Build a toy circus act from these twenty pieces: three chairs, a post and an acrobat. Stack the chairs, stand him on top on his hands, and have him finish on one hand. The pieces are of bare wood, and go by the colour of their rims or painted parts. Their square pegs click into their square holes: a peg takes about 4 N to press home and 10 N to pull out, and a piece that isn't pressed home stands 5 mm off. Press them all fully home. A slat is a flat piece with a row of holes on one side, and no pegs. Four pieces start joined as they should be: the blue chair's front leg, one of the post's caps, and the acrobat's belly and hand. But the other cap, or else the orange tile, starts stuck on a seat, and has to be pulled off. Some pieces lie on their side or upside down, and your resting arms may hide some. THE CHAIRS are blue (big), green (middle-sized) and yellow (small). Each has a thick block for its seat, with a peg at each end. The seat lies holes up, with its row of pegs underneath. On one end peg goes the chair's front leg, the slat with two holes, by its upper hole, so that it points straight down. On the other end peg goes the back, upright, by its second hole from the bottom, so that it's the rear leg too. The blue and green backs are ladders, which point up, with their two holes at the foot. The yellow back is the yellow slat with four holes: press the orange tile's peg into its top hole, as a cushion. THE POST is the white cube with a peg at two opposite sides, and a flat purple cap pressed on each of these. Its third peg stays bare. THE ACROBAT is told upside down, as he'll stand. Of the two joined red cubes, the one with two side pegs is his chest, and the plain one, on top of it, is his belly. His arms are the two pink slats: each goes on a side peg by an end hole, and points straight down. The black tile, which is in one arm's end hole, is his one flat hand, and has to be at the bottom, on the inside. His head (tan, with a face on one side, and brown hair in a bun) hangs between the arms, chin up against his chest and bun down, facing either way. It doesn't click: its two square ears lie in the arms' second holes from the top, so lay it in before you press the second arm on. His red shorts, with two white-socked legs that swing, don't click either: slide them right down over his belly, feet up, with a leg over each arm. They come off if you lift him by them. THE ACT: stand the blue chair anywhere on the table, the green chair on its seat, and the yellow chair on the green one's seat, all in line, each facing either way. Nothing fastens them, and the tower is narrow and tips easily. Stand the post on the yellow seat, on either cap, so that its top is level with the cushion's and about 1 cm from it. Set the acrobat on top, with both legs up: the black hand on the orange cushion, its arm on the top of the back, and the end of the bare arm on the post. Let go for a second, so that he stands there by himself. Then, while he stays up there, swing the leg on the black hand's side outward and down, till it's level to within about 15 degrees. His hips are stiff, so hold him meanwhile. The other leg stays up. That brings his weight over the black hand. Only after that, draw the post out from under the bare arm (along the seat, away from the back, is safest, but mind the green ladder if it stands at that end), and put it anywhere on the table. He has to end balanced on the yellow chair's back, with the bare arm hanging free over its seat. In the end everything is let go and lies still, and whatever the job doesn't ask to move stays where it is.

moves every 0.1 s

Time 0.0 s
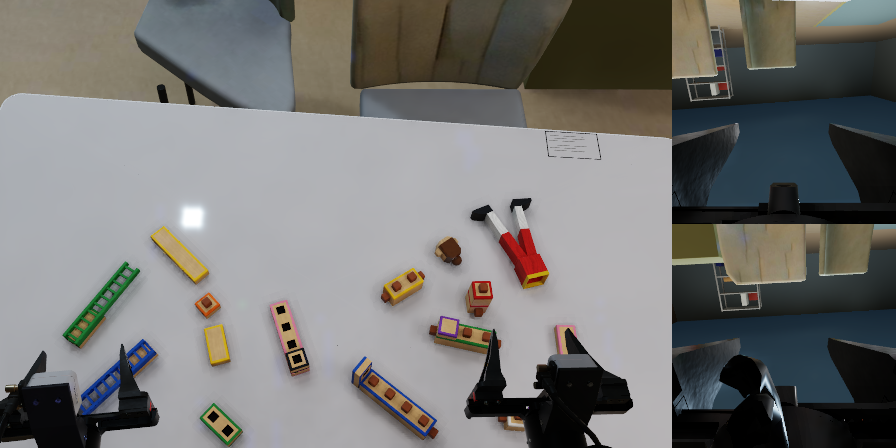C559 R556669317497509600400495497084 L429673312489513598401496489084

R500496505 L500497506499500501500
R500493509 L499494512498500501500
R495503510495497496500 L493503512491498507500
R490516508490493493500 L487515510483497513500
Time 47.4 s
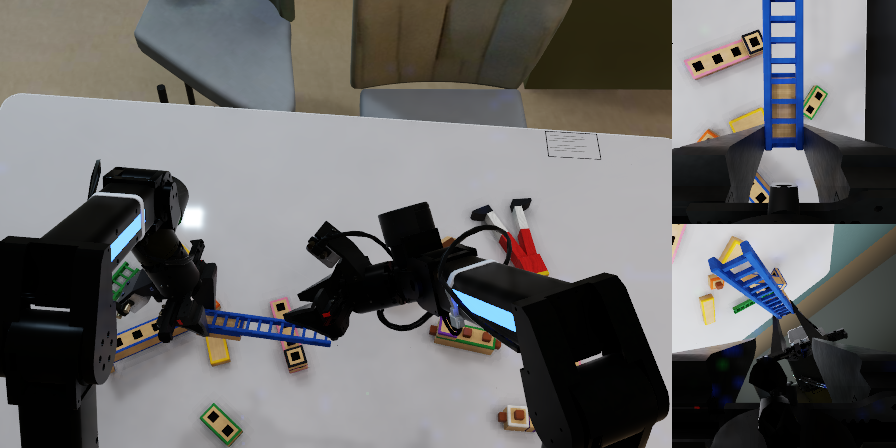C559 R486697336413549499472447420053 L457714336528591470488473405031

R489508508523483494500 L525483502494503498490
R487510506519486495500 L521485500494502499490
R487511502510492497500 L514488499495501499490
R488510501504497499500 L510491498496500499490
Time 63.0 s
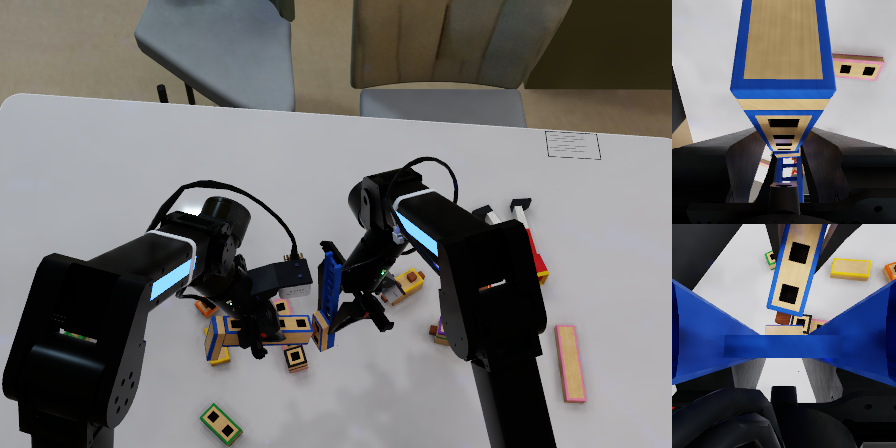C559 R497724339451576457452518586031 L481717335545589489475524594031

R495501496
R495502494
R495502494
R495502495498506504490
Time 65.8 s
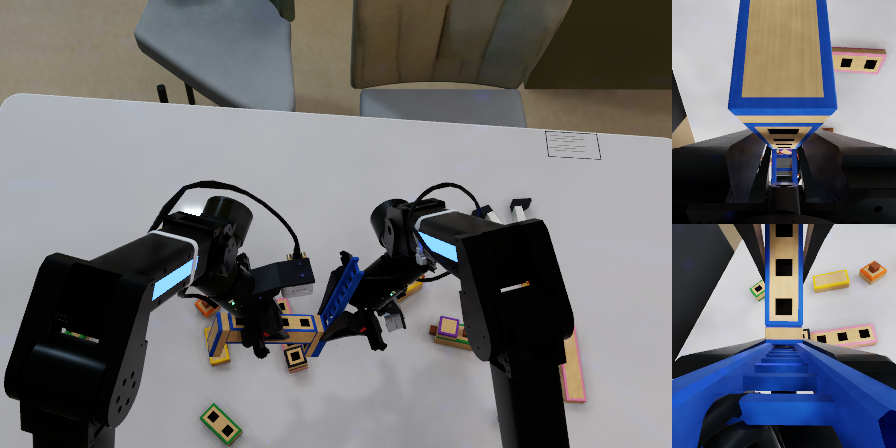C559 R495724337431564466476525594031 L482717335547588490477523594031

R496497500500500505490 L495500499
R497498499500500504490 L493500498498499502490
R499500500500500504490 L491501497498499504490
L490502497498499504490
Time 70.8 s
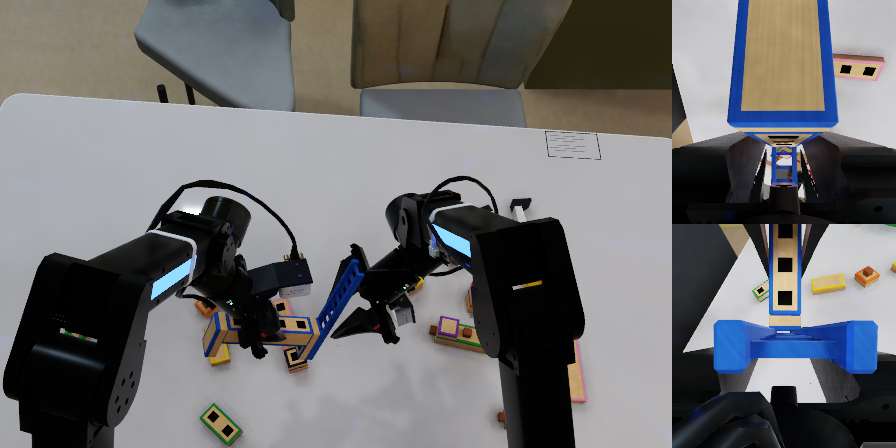C559 R499721338429561466475524594045 L481717335545589489475524594031

R529493491
R529498485
R528500482
R528501482 L497504501
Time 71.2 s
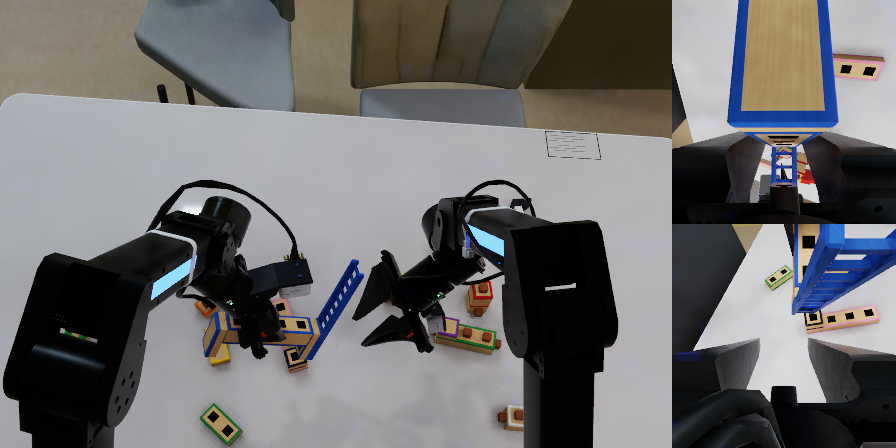C559 R511719334428561466476524594045 L481717335545589489475524594031

R529501482 L494509502501499501490
R528501482 L504514521507491503490
R528500481 L516517540512484505490
R524500483 L526517554515480504490
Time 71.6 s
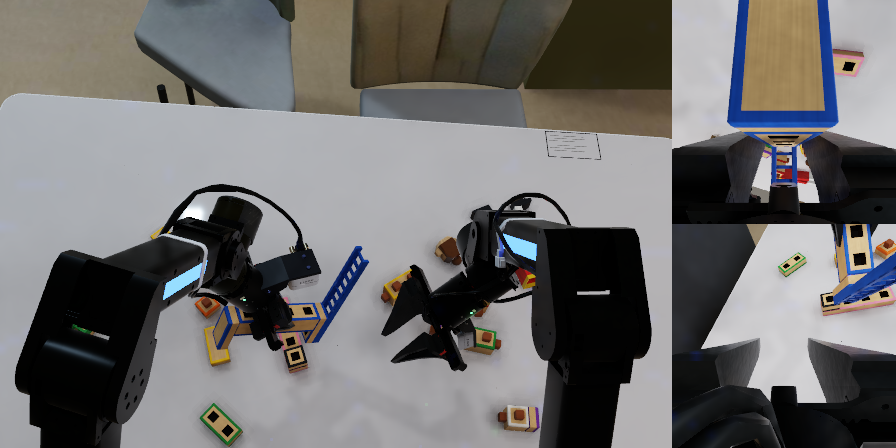C559 R521719328428561466476524594045 L485722344543590503464515592031

R521500486 L528514558516478502490
R514501490 L527513559516475498490
R510500493 L528513559516474496490
R505500496 L528512560516474492490
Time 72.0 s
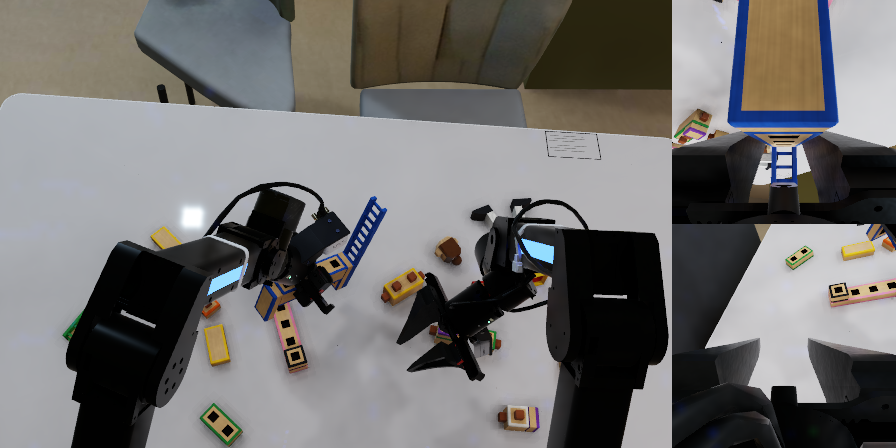C559 R525719325428561466476523594045 L494726361540587527442501582031

R504500497 L528510560517474490490
R503500497 L527510560516475486490
R503500497 L527511559516475484490
R502500497 L520514548513480485490
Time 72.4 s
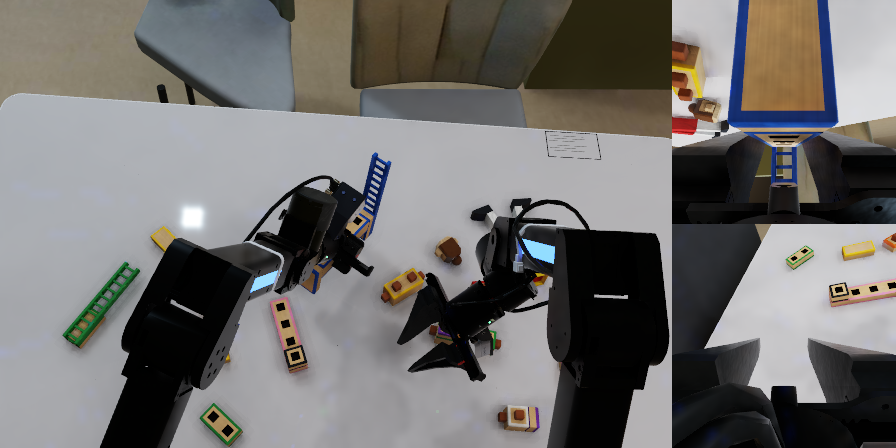C559 R526719325428561466475523594045 L506733384541572557420499559031

R502500497 L514517537510484488490
R502500498 L505515523507490493490
L499512512505494498490
L497505508504496500490
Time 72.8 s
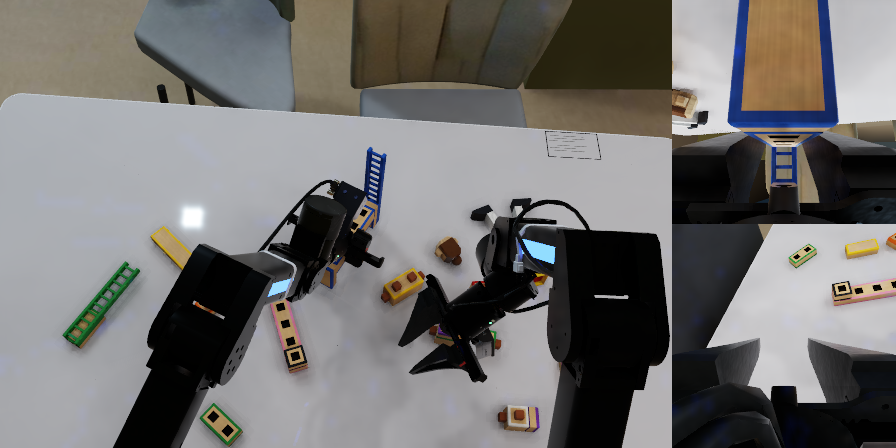C559 R526719324429561465475524594045 L509739390541565564415503552031

L497501507503497500490
L497499507503497500490
L497500506503498500490
L497501505503498501490
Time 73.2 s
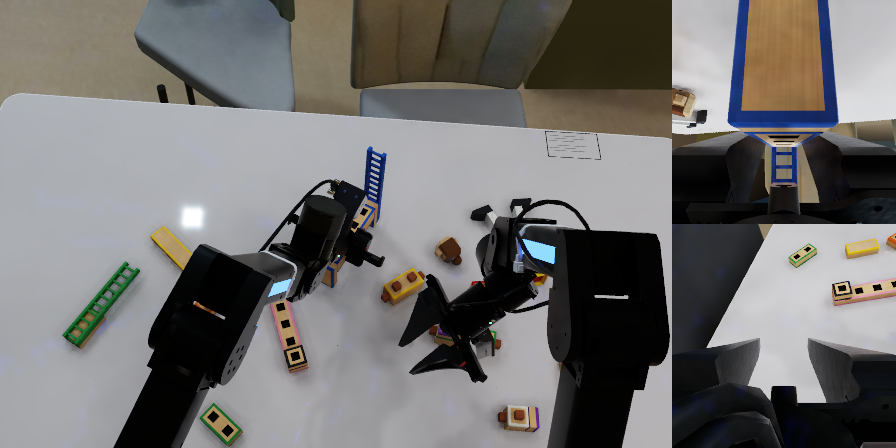C559 R526719324429562465475524594045 L509739390541565564414503551031

L497501505503498501490
L496501504502498501490
L498500503
L499499502
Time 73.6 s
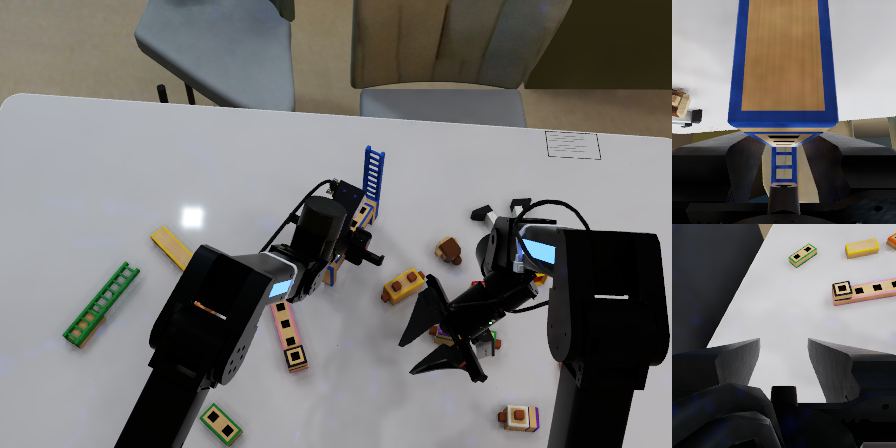C559 R526719324429562465475524594045 L509739391539564566414501550031

hold
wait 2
L499504500
L499507500
L499508500
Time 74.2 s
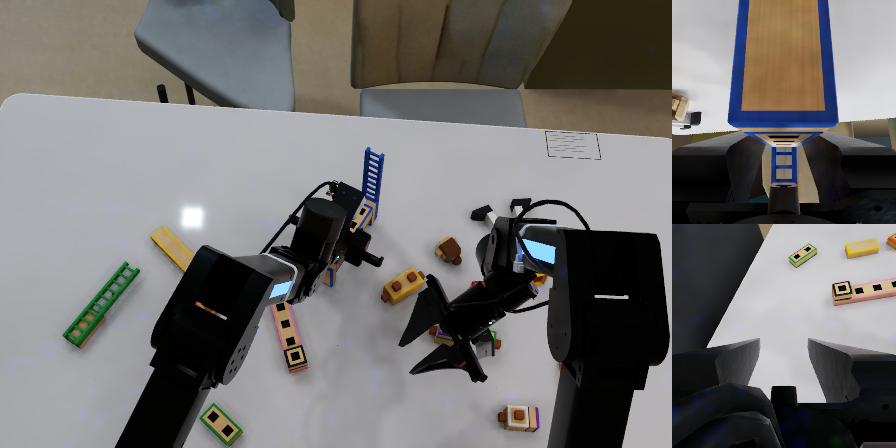C559 R526719324429562465475524594045 L509740391539564566414501550031

L499506501
L499504501
L500502501
hold
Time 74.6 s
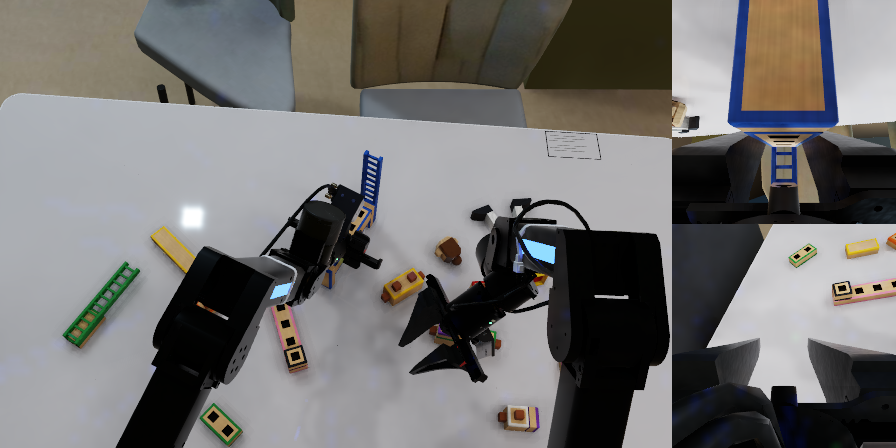C559 R526719324429562465475524594045 L508742391539564567413501550031

hold
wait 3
L500501500501500500490
hold
L500502499
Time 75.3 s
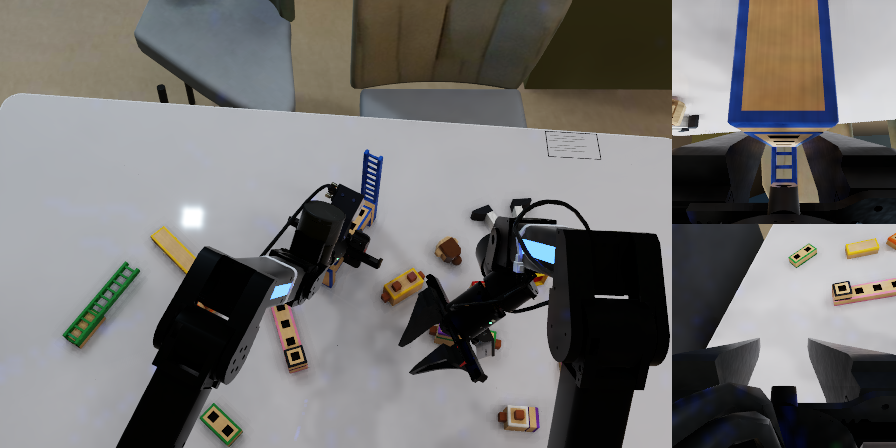C559 R526719324429562465475524594045 L508742392539563567413500550031

L500503498
L500503499
L500502499
hold
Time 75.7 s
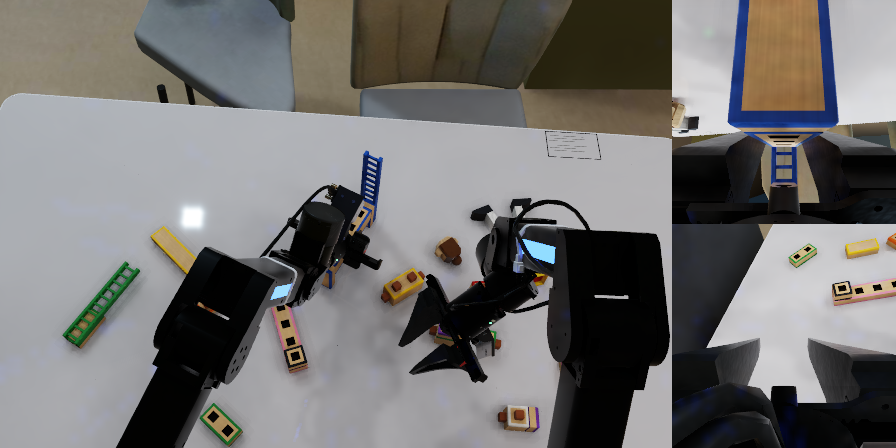C559 R526719324429562465475524594045 L508743392539563567413500550031

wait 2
L500500499500500500520
L501500499500500500520
L500500499500500500516
L500502498
